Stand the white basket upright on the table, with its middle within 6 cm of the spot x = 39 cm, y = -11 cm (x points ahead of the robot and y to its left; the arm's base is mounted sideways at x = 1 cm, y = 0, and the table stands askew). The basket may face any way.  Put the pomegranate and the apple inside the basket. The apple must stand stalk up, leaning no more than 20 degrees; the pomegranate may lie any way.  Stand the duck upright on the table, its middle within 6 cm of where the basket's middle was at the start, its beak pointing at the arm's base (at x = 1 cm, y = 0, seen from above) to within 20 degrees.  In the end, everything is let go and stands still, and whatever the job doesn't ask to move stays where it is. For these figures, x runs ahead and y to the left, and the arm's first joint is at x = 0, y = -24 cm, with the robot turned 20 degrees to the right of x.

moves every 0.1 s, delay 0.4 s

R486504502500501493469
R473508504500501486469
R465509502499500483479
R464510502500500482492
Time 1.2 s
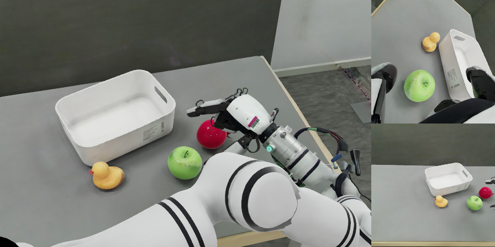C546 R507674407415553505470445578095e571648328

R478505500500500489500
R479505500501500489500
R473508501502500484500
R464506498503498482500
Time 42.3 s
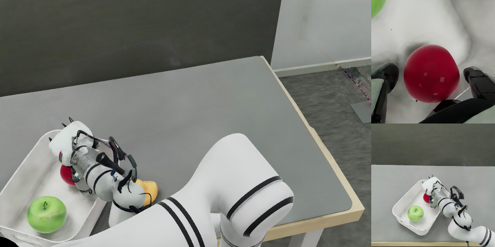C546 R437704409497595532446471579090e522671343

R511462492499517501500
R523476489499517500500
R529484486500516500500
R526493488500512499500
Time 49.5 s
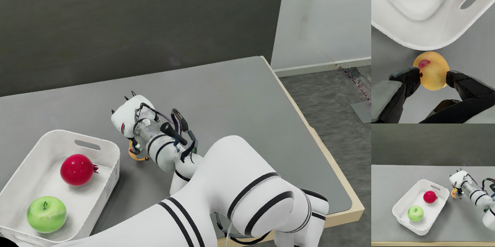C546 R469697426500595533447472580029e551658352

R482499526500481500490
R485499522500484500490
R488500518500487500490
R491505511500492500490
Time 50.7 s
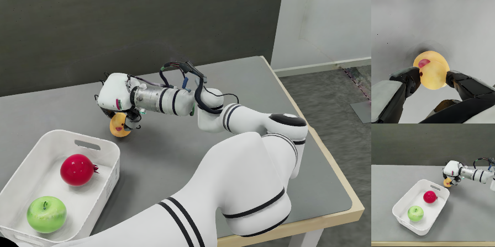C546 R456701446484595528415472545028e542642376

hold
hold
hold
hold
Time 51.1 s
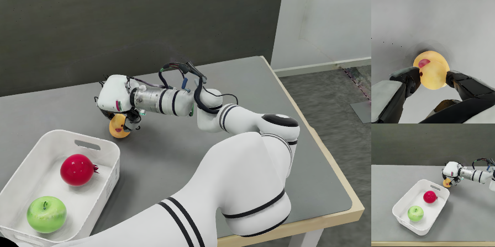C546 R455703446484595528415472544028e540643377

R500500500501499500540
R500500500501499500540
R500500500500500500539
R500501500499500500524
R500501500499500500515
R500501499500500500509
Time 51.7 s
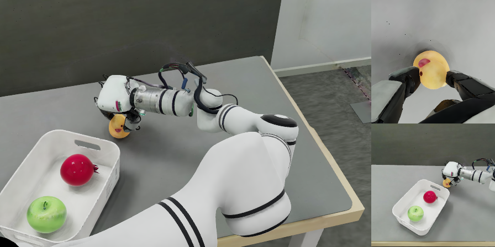C546 R455703447483594529414472543044e539643377

R500501499500500500507
R500501499500500500506
R500501499500500500505
hold
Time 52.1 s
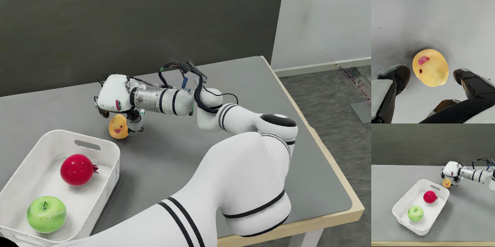C546 R455703447483594529414472543063e539643377

R503488496
R505474492
R510463494
R513459496
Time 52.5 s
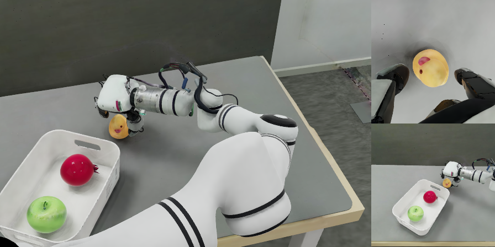C546 R455703447484594529414472543065e541642377

R515462500
R515468502
R509484501
R503495501
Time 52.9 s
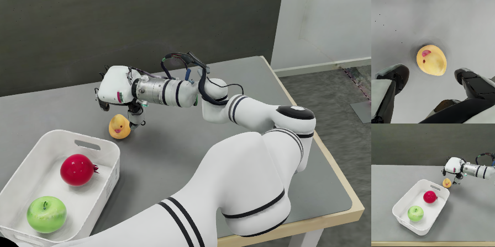C546 R459690444483595528414472543065e548636377

R500502498
hold
hold
hold
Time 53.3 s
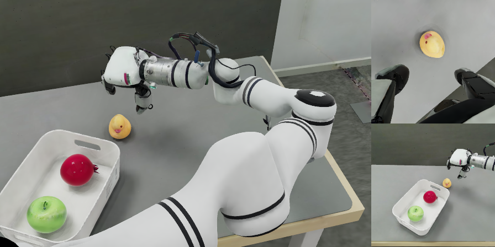C546 R462682445483594529414472543065e553629377

hold
hold
hold
hold
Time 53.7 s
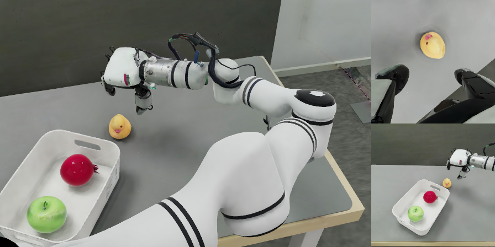C546 R462682445483594529414472543065e553629377

hold
hold
hold
hold
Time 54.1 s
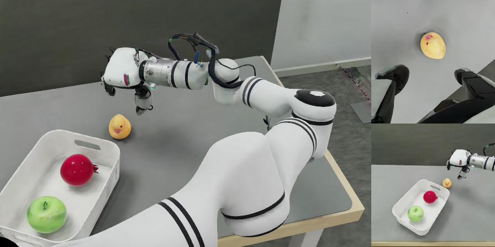C546 R462682445483594529414472543065e553629377

hold
hold
hold
hold
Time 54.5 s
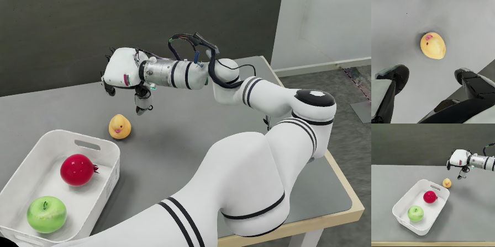C546 R462682445483594529414472543065e553629377

done
